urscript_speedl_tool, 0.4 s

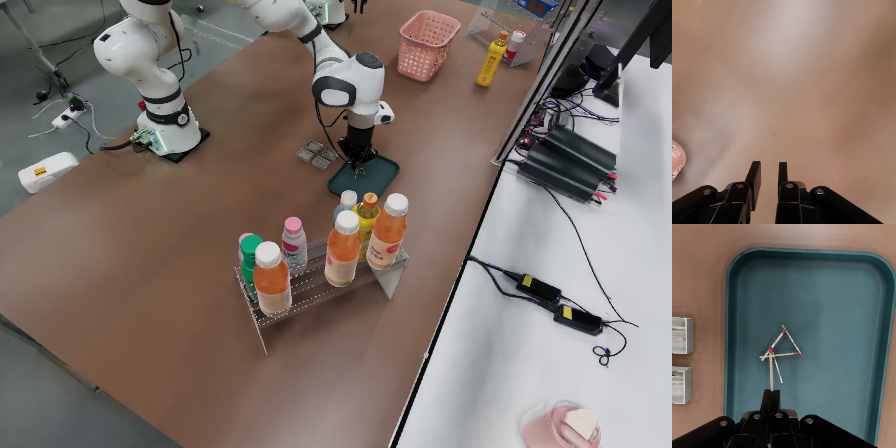R 113 824 837, -1 100 0, 89 0 -46, 1. L 117 592 1380, 0 100 -8, -99 -1 -13, 18. Camera 884, 5 81 59, 100 -6 0

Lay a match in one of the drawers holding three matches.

speedl(in_tool([0.004, -0.029, -0.002, 0.00, 0.01, 0.50]), a=5) # right
rq_move(255) # right
speedl(in_tool([0.000, 0.000, 0.000, 0.00, 0.00, 0.00]), a=5) # left
rq_move(203) # left
